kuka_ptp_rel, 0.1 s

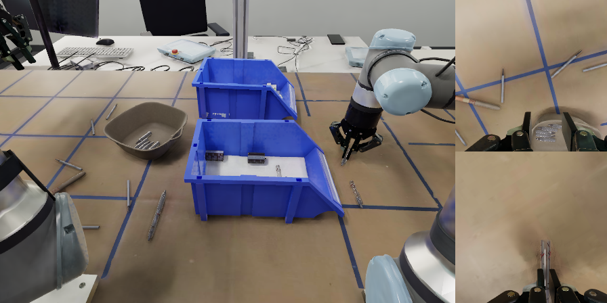R joints 81 -73 126 -144 -90 22, 480 -314 16, 1 0 -100, -51 -86 0, 8. L joints -55 -100 -92 -86 79 -39, 530 522 254, 0 -23 -97, 97 -26 6, 34. Camera -68 -18 508, 74 5 -67, 5 -100 -2

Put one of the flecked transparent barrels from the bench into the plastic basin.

R: PTP_REL {A1 -0.06, A2 -0.73, A3 -0.44, A4 1.44, A5 0.16, A6 -0.07}
R: GRIP(0.4)
L: GRIP(33.5)
